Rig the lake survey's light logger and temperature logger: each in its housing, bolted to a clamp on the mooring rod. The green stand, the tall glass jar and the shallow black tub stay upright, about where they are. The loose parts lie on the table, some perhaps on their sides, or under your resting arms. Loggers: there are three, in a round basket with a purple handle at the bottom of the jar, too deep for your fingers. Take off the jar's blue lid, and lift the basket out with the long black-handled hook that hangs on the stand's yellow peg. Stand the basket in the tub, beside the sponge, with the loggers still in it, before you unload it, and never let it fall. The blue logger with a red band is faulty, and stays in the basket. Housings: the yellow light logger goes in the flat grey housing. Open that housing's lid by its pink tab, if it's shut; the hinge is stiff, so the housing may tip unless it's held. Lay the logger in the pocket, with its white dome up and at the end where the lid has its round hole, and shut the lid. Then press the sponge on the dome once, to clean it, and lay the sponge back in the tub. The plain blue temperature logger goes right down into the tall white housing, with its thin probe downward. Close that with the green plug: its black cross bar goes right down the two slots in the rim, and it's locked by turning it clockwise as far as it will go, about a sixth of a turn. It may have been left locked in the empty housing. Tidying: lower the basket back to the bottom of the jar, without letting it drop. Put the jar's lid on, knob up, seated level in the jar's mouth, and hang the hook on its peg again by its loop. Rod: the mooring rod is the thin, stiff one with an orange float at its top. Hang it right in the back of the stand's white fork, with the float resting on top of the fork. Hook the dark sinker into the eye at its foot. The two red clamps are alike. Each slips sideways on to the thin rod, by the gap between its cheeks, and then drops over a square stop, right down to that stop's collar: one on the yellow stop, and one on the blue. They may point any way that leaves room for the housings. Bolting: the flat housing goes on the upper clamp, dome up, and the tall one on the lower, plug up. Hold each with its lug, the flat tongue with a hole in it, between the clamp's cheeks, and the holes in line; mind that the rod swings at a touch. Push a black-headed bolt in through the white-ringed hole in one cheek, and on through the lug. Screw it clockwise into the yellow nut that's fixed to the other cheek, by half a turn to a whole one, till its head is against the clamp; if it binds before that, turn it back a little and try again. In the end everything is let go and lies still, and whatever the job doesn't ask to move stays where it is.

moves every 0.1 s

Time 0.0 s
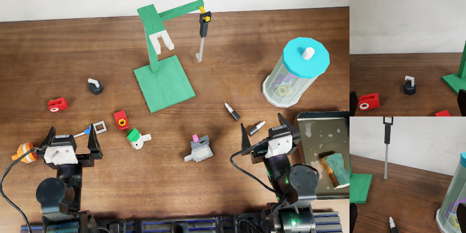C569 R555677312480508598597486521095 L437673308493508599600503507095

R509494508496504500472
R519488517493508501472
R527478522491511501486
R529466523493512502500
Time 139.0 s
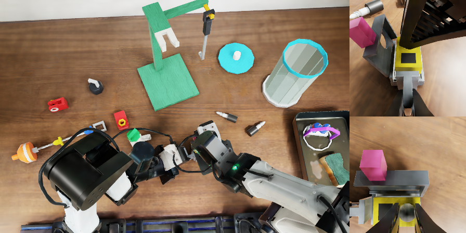C569 R524717303484586548593497537015 L509717297582548532537500407009

R497499501
R497498501
R497497501
R497497502
R497497502
R498497502
R498497502
R498497502
R498497502
R498497502
R498497502
R498497502
R498497502
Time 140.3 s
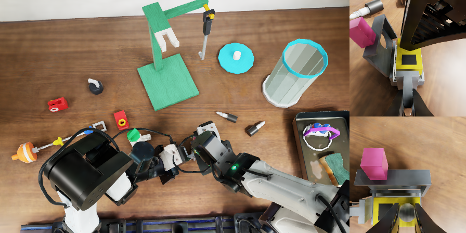C569 R524717303484586548593497537015 L509717297582548532537500407009

R498498501
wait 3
R500501500
R500502500
R500502500
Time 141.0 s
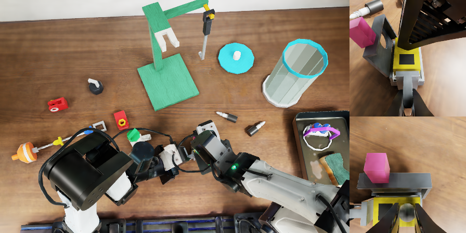C569 R523716303483586549593497537015 L509717297582548532537500407009

R500503499
R501503499
R501503499
R501503499
R501503499
R501503499
R501503499
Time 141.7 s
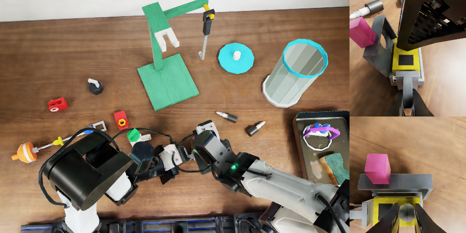C569 R523716303483586549593497537015 L509717297582548532537500407009

R501502499
R501502498
R502501499
R502501499
R502501499
R502504498
R503506497
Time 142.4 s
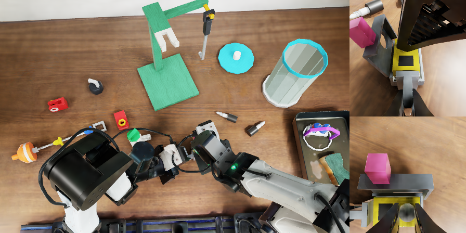C569 R523717303483586549593497537015 L509717297582548532537500407009

R502507498
R502507499
R502505499
R502504498
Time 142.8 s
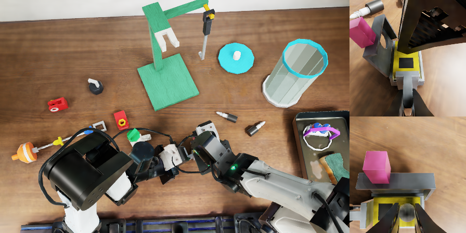C569 R523718303483586549593497537015 L509717297582548533537500407009

R502504498
R502504498
R502504498
R502504498
R502504498
R502504498
R502504498
R502504498
R502504498
R502504498
R502504498
R502499499500501500490
R501494500
R502491500
R502487501
R500481503502501502490
R500479505503501502490 L498501502
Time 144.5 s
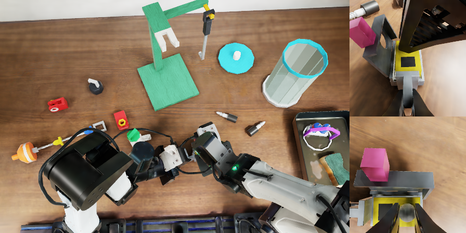C569 R524717302484587547593497538015 L510717296583547530535499406009

R499477506503502502490 L498501504
R498477507503502502490 L498501503
R498476507503502502490 L498501502
R500476506503502502490
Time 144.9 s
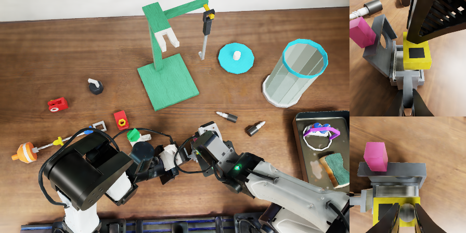C569 R525714301485588546592496538015 L509717296582548532536500407009

R500480506503501502490
R498483508504502503490
R497485508504501502490
R497486508503501502490
R498486508503502502490
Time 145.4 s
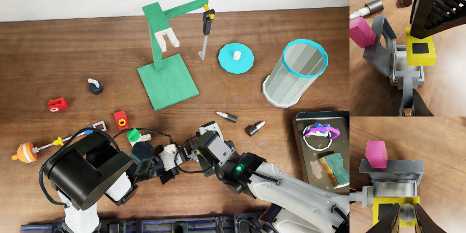C569 R525713301485588546593496538015 L509717297582548532537500407009

R498486508503502502490
R498488506503501502490
R500493504
R501497502
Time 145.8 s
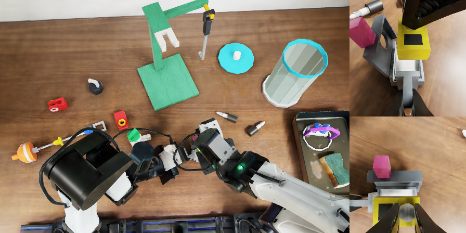C569 R524710302483586548593497537015 L509717296582547532537500407009

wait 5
R499502500
R499504500
R499504500
R500504500
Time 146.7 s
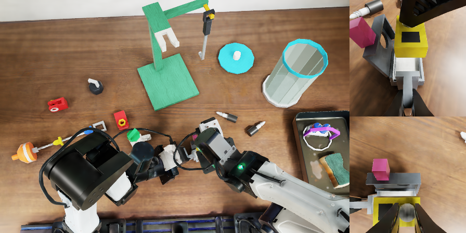C569 R524709303483586549593497537015 L509717296582547532537500407009

R500505499
R500505499
R500505499
R500505499
R501506498
